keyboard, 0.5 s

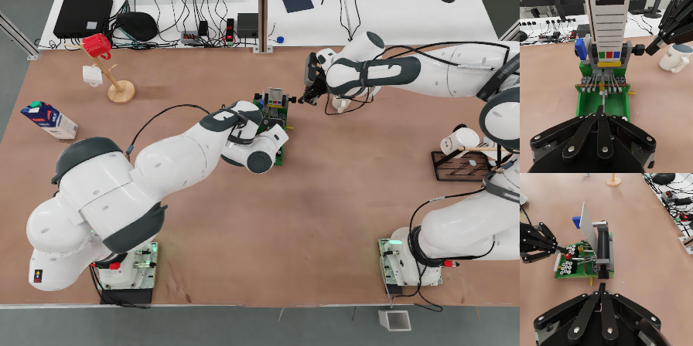R 159 891 642, -48 87 5, 12 1 99, 1. L 18 943 519, 8 74 67, 99 0 -12, 0. Camera 1054, -1 94 35, 100 1 0

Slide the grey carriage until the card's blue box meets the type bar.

R> a18 w1 x1 L> s1
